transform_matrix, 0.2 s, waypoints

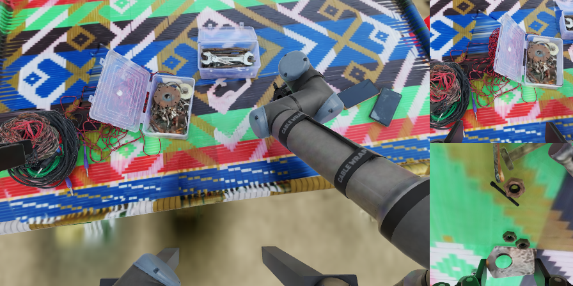R 653 -327 20, 9 -55 -83, 97 22 -4, 53. L 372 373 423, 48 2 -88, 0 -100 -2, 88. Camera 277 49 743, 29 -1 -96, -1 -100 1
right matrix: -0.209 0.974 0.090 0.653 0.807 0.224 -0.546 -0.327 -0.552 -0.042 -0.833 0.020; gripper: 0.053
left matrix: 0.880 0.005 0.476 0.372 -0.008 -1.000 0.024 0.373 0.476 -0.025 -0.879 0.423; gripper: 0.088

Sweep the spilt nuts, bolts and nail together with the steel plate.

right matrix: -0.209 0.974 0.090 0.649 0.808 0.224 -0.545 -0.304 -0.551 -0.041 -0.833 0.021; gripper: 0.035
